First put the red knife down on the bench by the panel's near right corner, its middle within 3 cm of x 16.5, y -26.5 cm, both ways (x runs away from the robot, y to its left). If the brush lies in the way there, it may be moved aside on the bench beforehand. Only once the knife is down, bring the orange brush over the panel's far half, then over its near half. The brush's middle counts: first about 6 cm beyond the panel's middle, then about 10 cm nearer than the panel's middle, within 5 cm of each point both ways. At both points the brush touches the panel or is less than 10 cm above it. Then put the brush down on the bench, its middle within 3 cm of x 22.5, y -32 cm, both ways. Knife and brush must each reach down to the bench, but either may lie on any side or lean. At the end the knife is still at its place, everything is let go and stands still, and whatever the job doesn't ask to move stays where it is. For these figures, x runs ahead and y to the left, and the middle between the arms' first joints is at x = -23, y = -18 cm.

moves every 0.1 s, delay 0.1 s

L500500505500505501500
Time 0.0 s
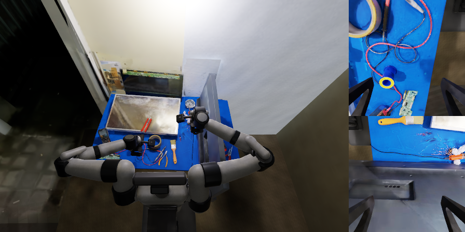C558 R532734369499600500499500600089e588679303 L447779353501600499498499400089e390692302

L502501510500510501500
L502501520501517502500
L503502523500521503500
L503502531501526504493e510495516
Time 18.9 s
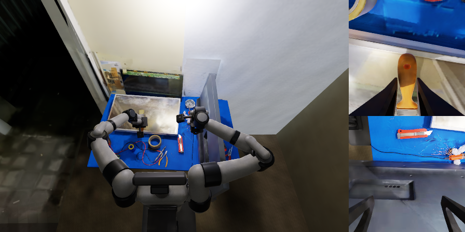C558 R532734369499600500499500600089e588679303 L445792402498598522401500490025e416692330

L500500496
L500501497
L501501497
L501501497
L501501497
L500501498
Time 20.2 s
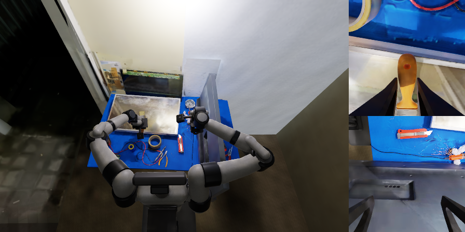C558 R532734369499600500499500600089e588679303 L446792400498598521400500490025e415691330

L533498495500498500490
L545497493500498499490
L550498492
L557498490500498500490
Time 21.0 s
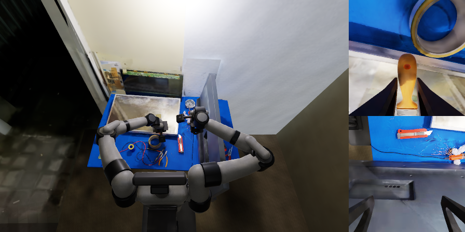C558 R532734369499600500499500600089e588679303 L482791392496598519401499483025e425694336

L569497486500498498490
L569497485499498498490
L568498485499497499490
L563502488499497499490
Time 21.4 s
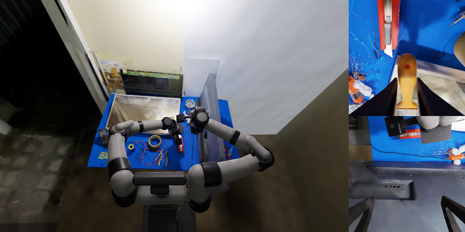C558 R532734369499600500499500600089e588679303 L512790385496598518402500480025e440700341

L556506490499497499490
L536519493
L521530496
L506536501
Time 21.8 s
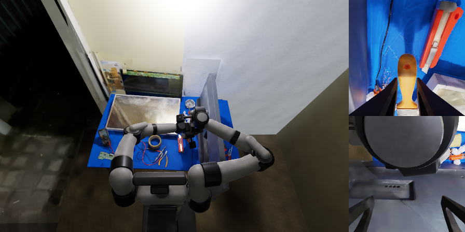C558 R532734369499600500499500600089e588679303 L528796382497599517402501478025e452708342

L500538502
L501532501
L504527499
L504519499
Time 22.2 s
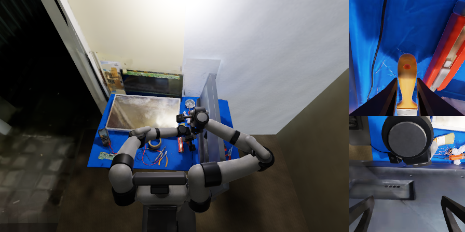C558 R532734369499600500499500600089e588679303 L527809382496599517403500476025e456715341

L502513501
L502506502
L501502502
L501501501
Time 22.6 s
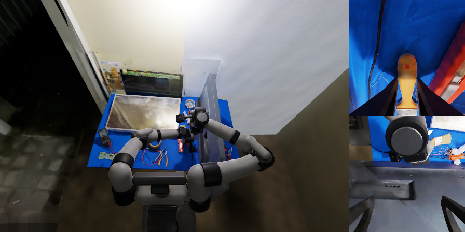C558 R532734369499600500499500600089e588679303 L527812382496599516403500476025e457718340

L501500502
L501500502
L501501502
hold
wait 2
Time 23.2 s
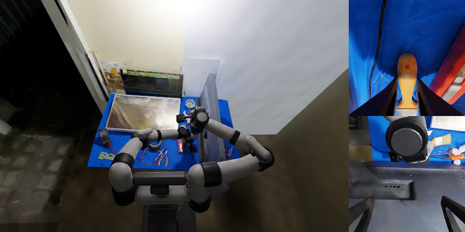C558 R532734369499600500499500600089e588679303 L527813382496599517403500476025e458718340

L500500501500500500514
L500500500500500500513
L500500500500500500512
hold
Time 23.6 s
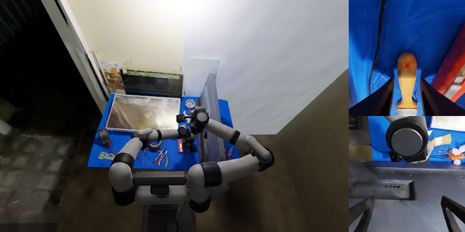C558 R532734369499600500499500600089e588679303 L527813383496598517403500476035e458718340

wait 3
L500495499
L500490499
L499486499
L498484500
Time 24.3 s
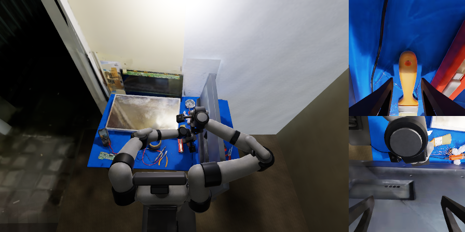C558 R532734369499600500499500600089e588679303 L528811382496598517403500477036e457717341

L497476500
L498468499
L499465500
L498466500
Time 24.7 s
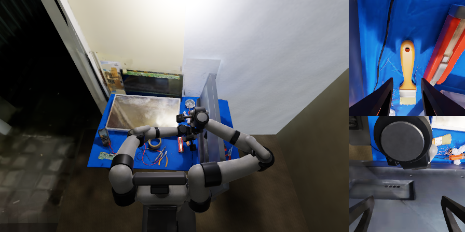C558 R532734369499600500499500600089e588679303 L528800382496598517403500478036e453711342

L496475500
L497482500
L497491500
L499496500
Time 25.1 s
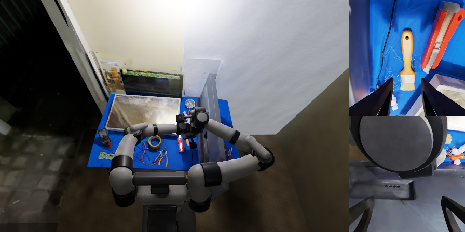C558 R532734369499600500499500600089e588679303 L527792382496598518403500478036e451706342

L499498500
L499498499
L499498499
L499498499
hold
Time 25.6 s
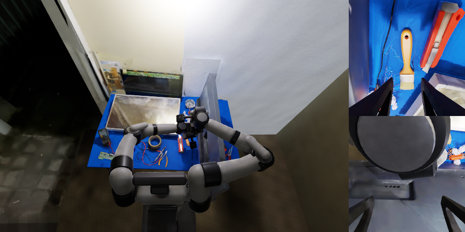C558 R532734369499600500499500600089e588679303 L527792382496598517403500477036e451706342

hold
hold
hold
hold
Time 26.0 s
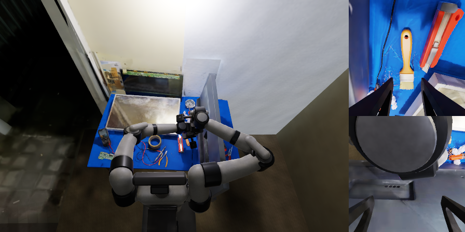C558 R532734369499600500499500600089e588679303 L527792381496598517403500477036e451706342

hold
hold
hold
hold
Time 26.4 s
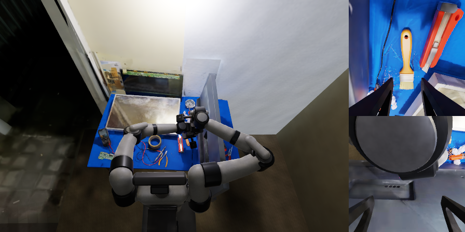C558 R532734369499600500499500600089e588679303 L527792381496598517403500477036e451706342

hold
hold
hold
hold
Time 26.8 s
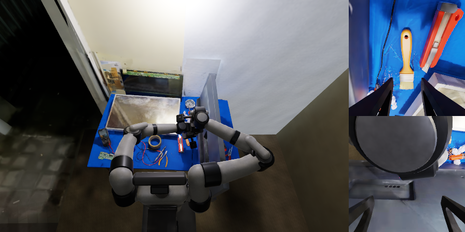C558 R532734369499600500499500600089e588679303 L527792381496598517403500477036e451706342

done
